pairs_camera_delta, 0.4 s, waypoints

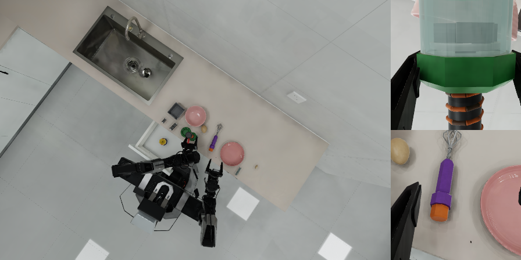R 130 200 1271, 25 -87 43, 96 26 -2, 64. L -20 48 1371, 23 -79 56, -96 -11 25, 57. Camera 1478, 0 -6 -100

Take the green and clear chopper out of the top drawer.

R: position x=-1 y=+0 z=-1 rotation rx=+0.1 ry=+0.0 rz=-0.1 grip=-1 | L: position x=+7 y=+26 z=+52 rotation rx=+4.1 ry=-13.6 rz=+7.8 grip=-41
